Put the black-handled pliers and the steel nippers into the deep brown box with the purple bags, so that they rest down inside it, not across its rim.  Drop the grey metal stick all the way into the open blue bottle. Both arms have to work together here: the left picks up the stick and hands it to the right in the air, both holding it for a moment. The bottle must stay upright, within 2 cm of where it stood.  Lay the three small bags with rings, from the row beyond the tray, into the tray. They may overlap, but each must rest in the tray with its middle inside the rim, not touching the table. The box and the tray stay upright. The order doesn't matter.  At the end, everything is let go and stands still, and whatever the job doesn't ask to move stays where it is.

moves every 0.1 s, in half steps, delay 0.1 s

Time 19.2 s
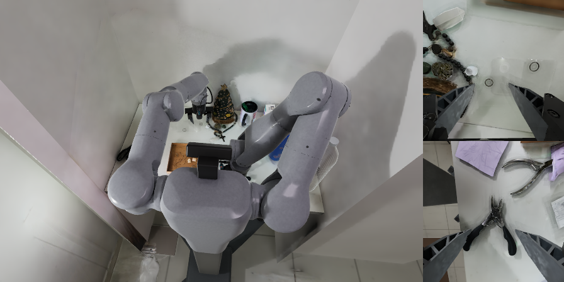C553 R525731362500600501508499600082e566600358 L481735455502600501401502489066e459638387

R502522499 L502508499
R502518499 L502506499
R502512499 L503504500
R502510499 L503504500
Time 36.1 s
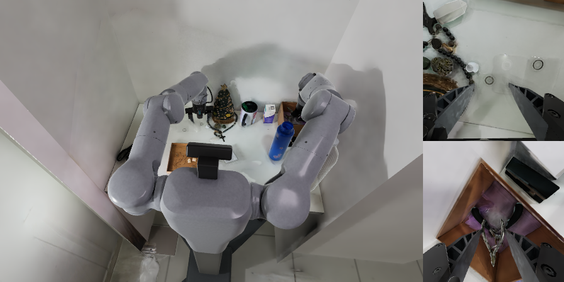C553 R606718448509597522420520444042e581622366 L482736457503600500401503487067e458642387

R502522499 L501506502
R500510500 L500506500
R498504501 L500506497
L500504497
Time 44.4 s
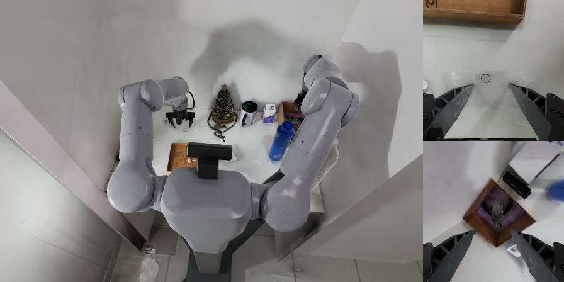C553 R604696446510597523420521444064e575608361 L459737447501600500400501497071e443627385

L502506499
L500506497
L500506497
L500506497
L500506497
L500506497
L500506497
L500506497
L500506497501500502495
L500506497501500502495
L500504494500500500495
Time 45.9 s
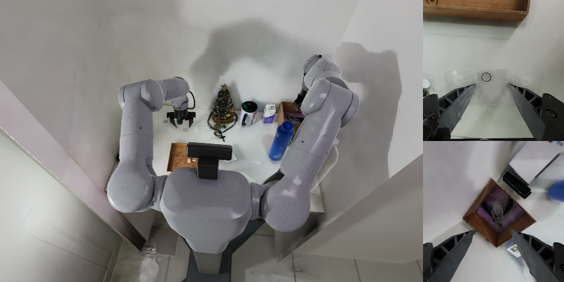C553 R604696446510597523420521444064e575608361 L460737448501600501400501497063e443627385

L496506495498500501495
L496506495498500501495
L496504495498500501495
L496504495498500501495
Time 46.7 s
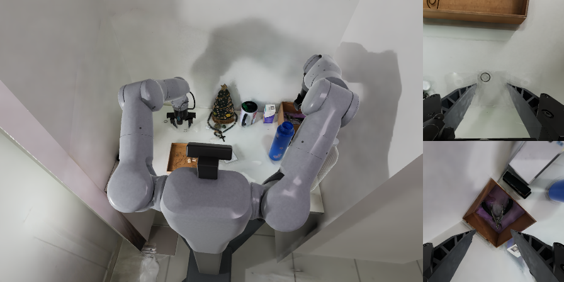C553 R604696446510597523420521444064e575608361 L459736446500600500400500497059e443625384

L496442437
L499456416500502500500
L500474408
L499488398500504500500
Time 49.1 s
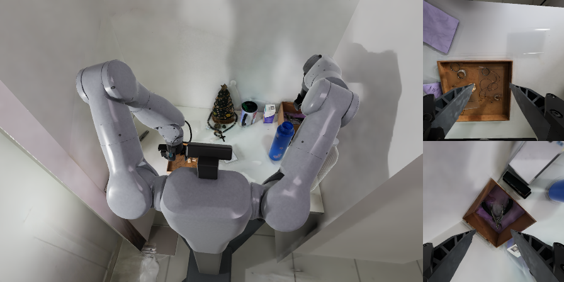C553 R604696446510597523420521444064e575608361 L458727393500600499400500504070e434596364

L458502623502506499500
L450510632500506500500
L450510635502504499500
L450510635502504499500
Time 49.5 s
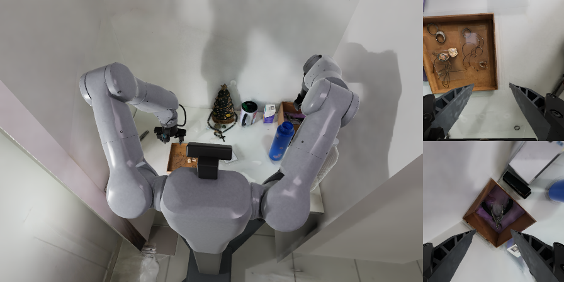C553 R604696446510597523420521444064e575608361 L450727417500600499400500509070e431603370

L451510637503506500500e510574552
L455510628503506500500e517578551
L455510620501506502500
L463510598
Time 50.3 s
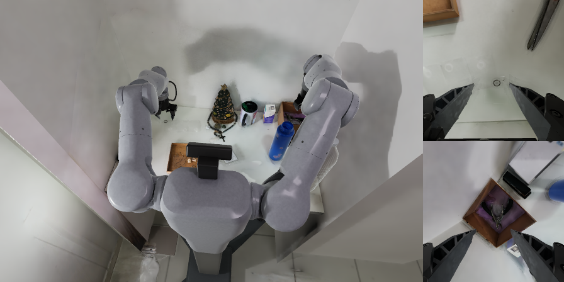C553 R604696446510597523420521444064e575608361 L437730457503600500401503516070e440630386

L490502506
hold
hold
hold
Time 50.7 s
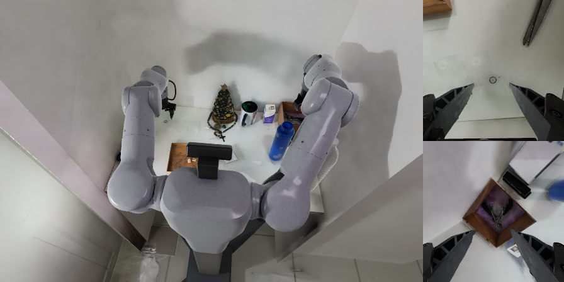C553 R604696446510597523420521444064e575608361 L436730458501600500401501516070e443633386

L497508503498502501500
L497518503498504501500
L496526501
L498526501
L500522503
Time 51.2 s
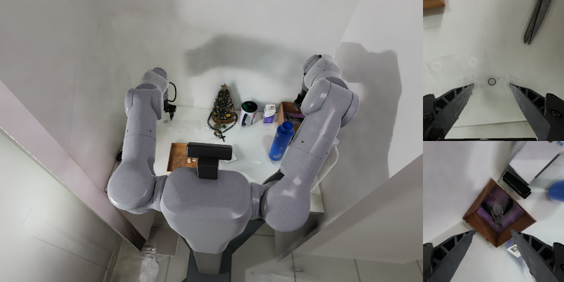C553 R604696446510597523420521444064e575608361 L435733458500600499402500518070e444636387

L501516502
L500512500
L500508500
L501506502e514506501
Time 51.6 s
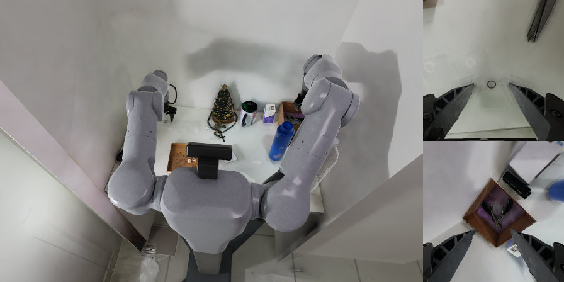C553 R604696446510597523420521444064e575608361 L435736459500600499402500518070e444639387

L500506500e514506501
L497506500
L499504498
L499504496
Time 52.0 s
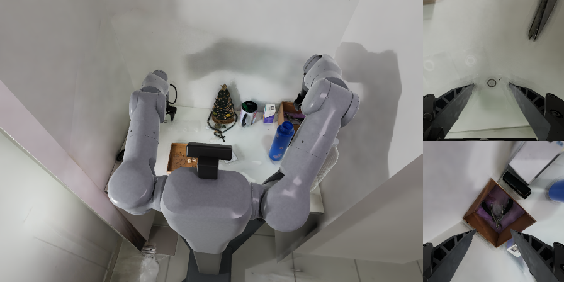C553 R604696446510597523420521444064e575608361 L435737459501600500402500518070e445640388

L499504496
L499504496
L499504496
L499504496
L499504496
L499504496498502501495
L499504496498502501495
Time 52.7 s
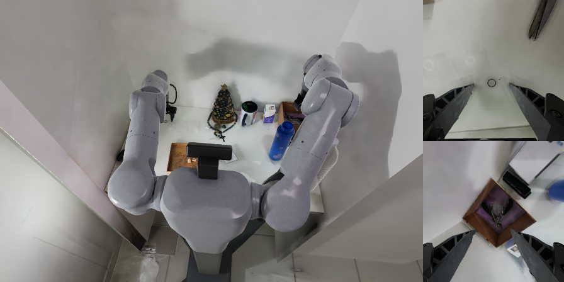C553 R604696446510597523420521444064e575608361 L435737459501600500402500518070e445640388

L499504496498500501495
L497504497500500500495
L497504497500500500495
L497504497498500501495
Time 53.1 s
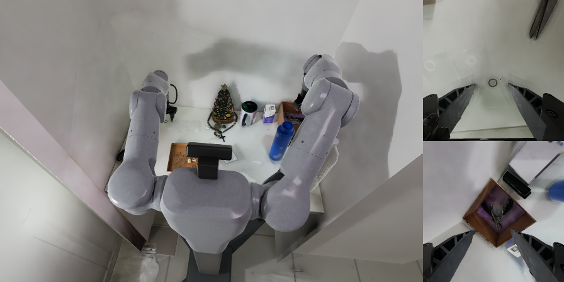C553 R604696446510597523420521444064e575608361 L436737459501600500402501519064e446639388

L495504497498500501495
L495504497498500501495
L496504495498500501495
L495504497498500501495
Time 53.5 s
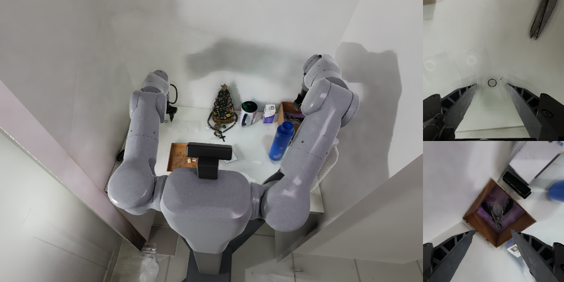C553 R604696446510597523420521444064e575608361 L436737459501600500402501519059e446640388

L496504498498500501495
L497504497500500500495
L497490490500500500509
L494478481
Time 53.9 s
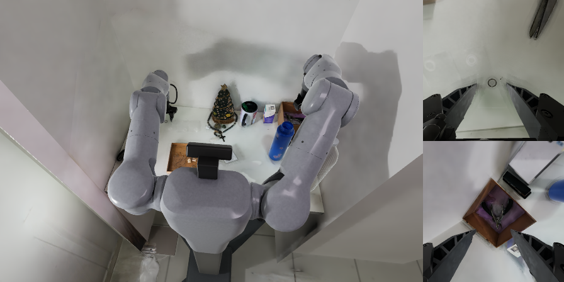C553 R604696446510597523420521444064e575608361 L436737459501600500402501519058e446638387

L504458465500498500500
L513444454502496499500
L526452441500496500500
L532468436500494500500e549422468
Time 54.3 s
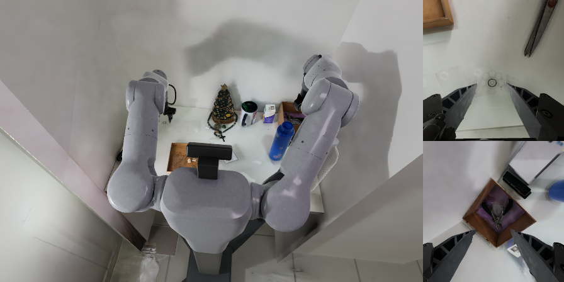C553 R604696446510597523420521444064e575608361 L436730451500600500401500517058e448625384

L540482429500494500500e556436468
L534488429500494503500
L537490429500494500500
L538490431500494500500
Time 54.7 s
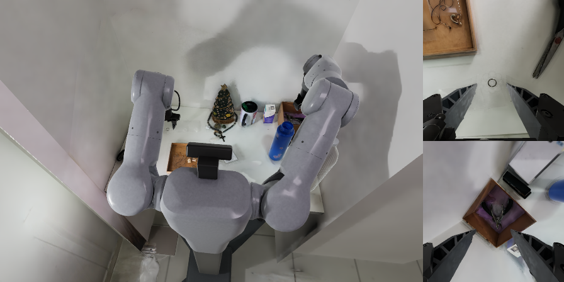C553 R604696446510597523420521444064e575608361 L443728437500600500401500512058e457612378

L540490429500494500500
L541490431500494500500
L541490431500494500500
L541492431500496500500
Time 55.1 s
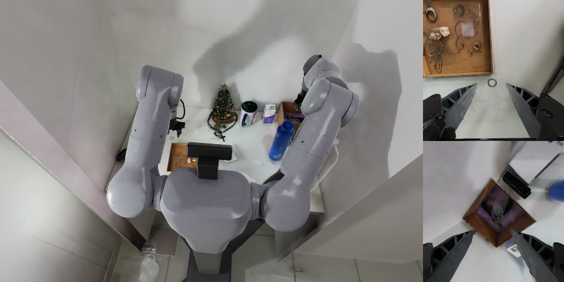C553 R604696446510597523420521444064e575608361 L450727422500600500400500507058e464604371

L538494431500496500500e504462462
L538496431500494500500e491462465
L538510436500494497500
L529524441
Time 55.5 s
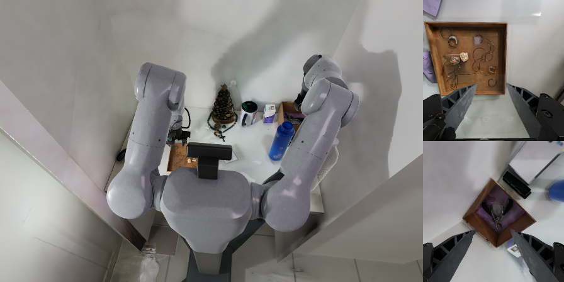C553 R604696446510597523420521444064e575608361 L457727408499600500400499503058e467598364

L515526459e484498503
L506522476e471500512
L508512493
L505504496
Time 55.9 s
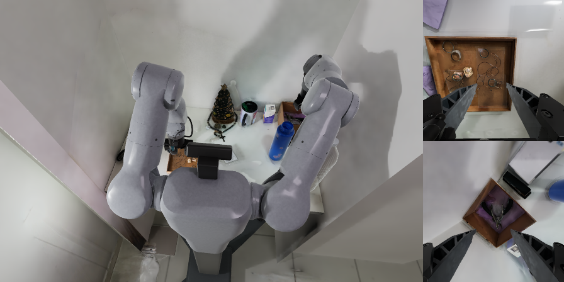C553 R604696446510597523420521444064e575608361 L459731401499600500400499502058e465597364

hold
L503498503
L503500503
L503500503
L503498503
hold
L501498502502498499518
L501498502502498499518
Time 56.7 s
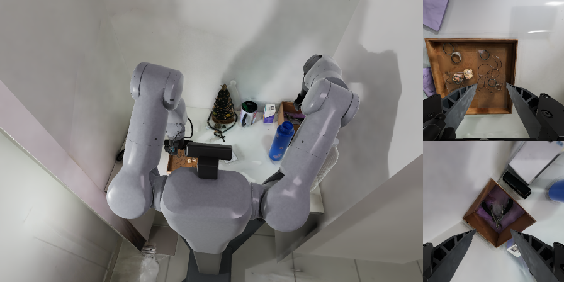C553 R604696446510597523420521444064e575608361 L460732401499600500400500502061e465597364

L500486503500500500511
L498474504e477482488
L493442511e468464469
L493416516
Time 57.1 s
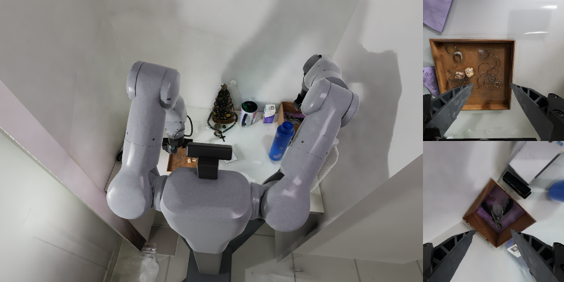C553 R604696446510597523420521444064e575608361 L459728401499600499400499502074e463595362

L490412522
L490420522
L492444515
L495464512
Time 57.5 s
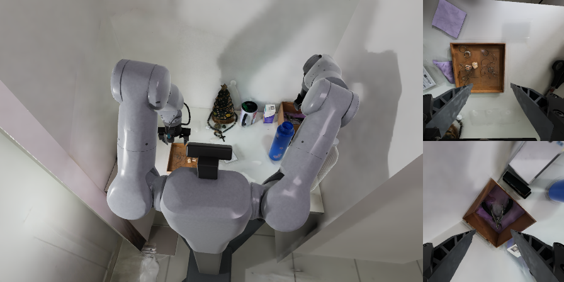C553 R604696446510597523420521444064e575608361 L458712404500600499400500502074e459588354

L495484504
L497494503
L498498501
hold
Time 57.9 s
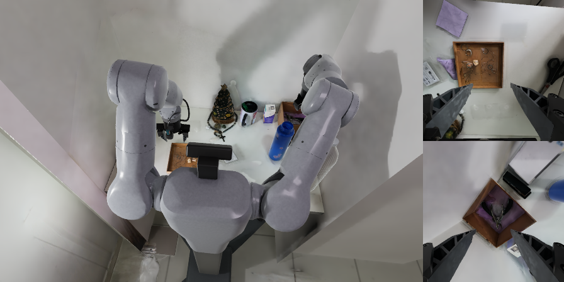C553 R604696446510597523420521444064e575608361 L458709405500600500400500502074e458586352

hold
hold
hold
hold
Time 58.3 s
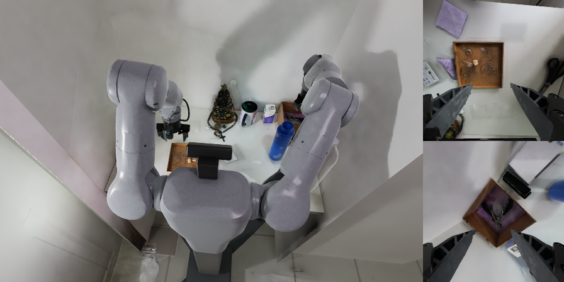C553 R604696446510597523420521444064e575608361 L457709405500600500400500502074e458586352

hold
hold
hold
hold
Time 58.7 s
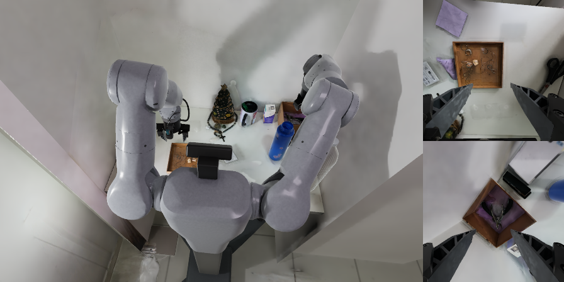C553 R604696446510597523420521444064e575608361 L457709405500600500400500502074e458586352

hold
hold
hold
hold
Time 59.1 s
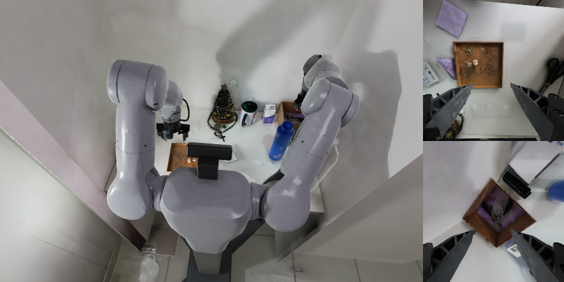C553 R604696446510597523420521444064e575608361 L457709405500600500400500502074e458586352

done
